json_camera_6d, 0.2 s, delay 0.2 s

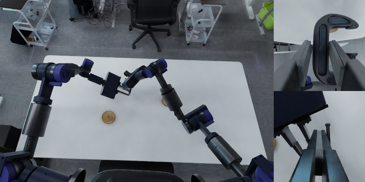R -65 -64 1171, -40 9 91, 63 -70 35, 0. L -62 11 1244, 86 37 36, 25 -91 33, 23. Camera 1236, 1 -44 -90
{"right": {"position": [-0.065, -0.064, 1.171], "rotation": [-0.664, -0.712, -0.228, 0.628, -0.697, 0.345], "gripper": 0.000}, "left": {"position": [-0.062, 0.011, 1.244], "rotation": [-0.453, 0.189, 0.871, 0.253, -0.910, 0.329], "gripper": 0.023}}

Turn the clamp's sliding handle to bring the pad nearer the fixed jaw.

{"right": {"position": [-0.050, -0.082, 1.180], "rotation": [-0.666, -0.710, -0.228, 0.628, -0.699, 0.342], "gripper": 0.000}, "left": {"position": [-0.062, 0.011, 1.244], "rotation": [-0.454, 0.191, 0.870, 0.252, -0.909, 0.331], "gripper": 0.000}}
